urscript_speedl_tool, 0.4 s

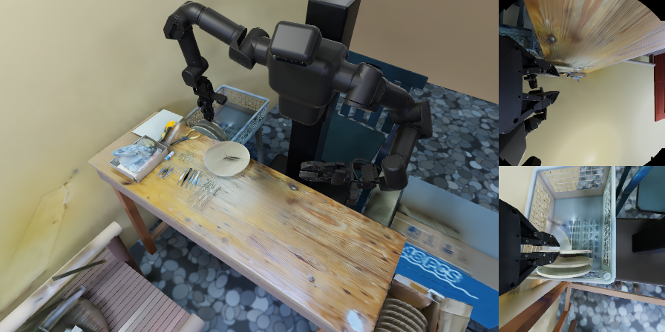R -222 1123 1334, 7 99 12, -48 14 -87, 14. L 201 895 764, -99 -1 12, 1 -100 0, 40. Camera 1343, 0 75 66, 100 0 0

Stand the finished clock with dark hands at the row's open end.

speedl(in_tool([0.047, 0.045, -0.089, 0.33, 0.17, 0.58]), a=5) # right
rq_move(220) # right
speedl(in_tool([0.000, 0.000, 0.000, 0.00, 0.00, 0.00]), a=5) # left
rq_move(161) # left
